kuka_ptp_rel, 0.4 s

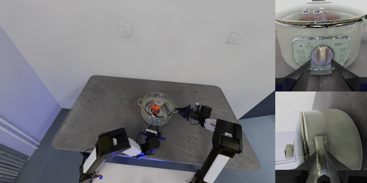R joints -12 111 59 18 -67 57, 448 -239 117, 50 83 -25, -14 -21 -97, 13. L joints -67 120 51 54 -55 -12, 310 -62 88, 96 -19 -19, -19 -98 -1, 30. Camera -90 37 855, 68 4 -73, 9 -100 3

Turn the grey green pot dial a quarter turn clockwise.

R: PTP_REL {A1 0.05, A2 0.00, A3 -0.57, A4 1.39, A5 0.38, A6 0.51}
R: GRIP(0.0)
L: PTP_REL {A1 0.91, A2 0.90, A3 0.91, A4 0.30, A5 0.88, A6 0.40}
L: GRIP(29.9)
